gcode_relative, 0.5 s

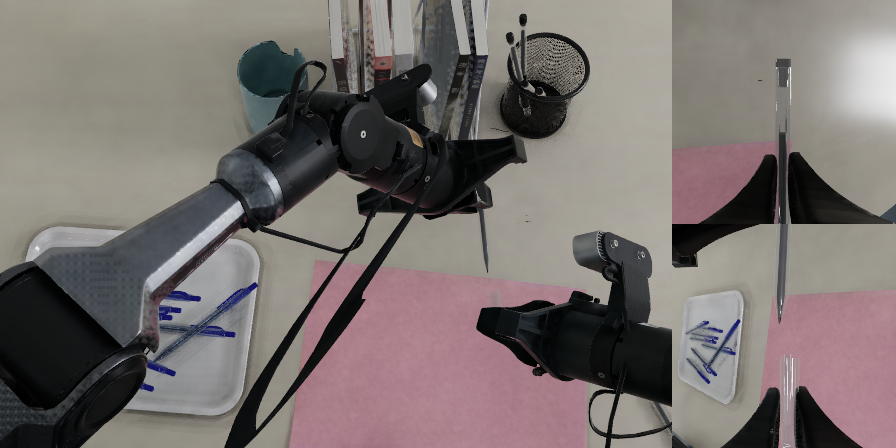R 221 -133 134, 40 67 -63, 4 -69 -72, 8. L 344 -119 142, 12 -60 -79, 4 -79 61, 7. Camera 3 -4 853, 40 2 -92, 1 -100 -2

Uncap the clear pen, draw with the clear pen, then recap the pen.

T1 G91 G1 X-0.3 Y0.0 Z-0.2 A0.0 B0.0 C0.0 S2.0
T2 G91 G1 X-9.9 Y-1.0 Z0.3 A0.2 B-2.7 C2.6 S0.0
